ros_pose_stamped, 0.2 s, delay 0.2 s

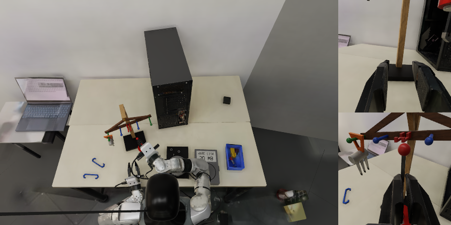R 301 124 270, 76 64 -7, 64 -76 7, 4. L 252 184 96, 95 21 23, 20 -98 9, 28. Camera -83 -37 1147, 53 2 -85, -1 -100 -3
right_pose: {position: {x: 0.3009, y: 0.1241, z: 0.2704}, orientation: {x: -0.680, y: -0.274, z: -0.647, w: 0.209}}
right_gripper: {position: 0.0044}
left_pose: {position: {x: 0.2515, y: 0.1839, z: 0.0955}, orientation: {x: -0.611, y: -0.099, z: -0.784, w: 0.049}}
left_gripper: {position: 0.0285}

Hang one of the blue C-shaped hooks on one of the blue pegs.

right_pose: {position: {x: 0.3118, y: 0.1569, z: 0.2817}, orientation: {x: -0.704, y: -0.242, z: -0.649, w: 0.156}}
right_gripper: {position: 0.0000}
left_pose: {position: {x: 0.2532, y: 0.2197, z: 0.0764}, orientation: {x: -0.673, y: -0.162, z: -0.716, w: 0.093}}
left_gripper: {position: 0.0276}
